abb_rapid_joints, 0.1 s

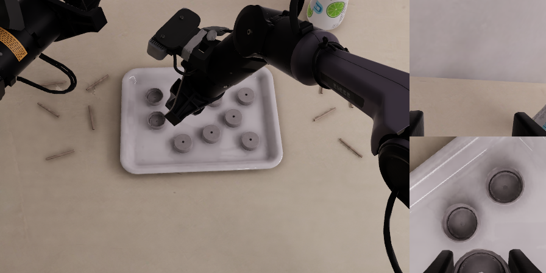R joints 34 128 -88 35 43 -48, 360 35 71, 7 49 -87, 86 -47 -20, 29. L joints -18 85 -43 17 -28 -32, 416 159 252, 89 -41 -19, -33 -88 33, 52. Camera 6 -1 696, 42 -1 -91, 4 -100 3
T_ROB_R: MoveAbsJ [34.4,127.5,-88.1,34.6,43.4,-47.9], vmax, fine, tool0;
T_ROB_R: g_MoveTo 29.0;
T_ROB_L: MoveAbsJ [-18.4,84.8,-42.7,16.9,-27.6,-31.8], vmax, fine, tool0;
T_ROB_L: g_MoveTo 51.5;

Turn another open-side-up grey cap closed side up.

T_ROB_R: MoveAbsJ [32.8,123.5,-87.9,41.6,46.7,-40.6], vmax, fine, tool0;
T_ROB_R: g_MoveTo 18.6;
T_ROB_L: g_MoveTo 52.3;
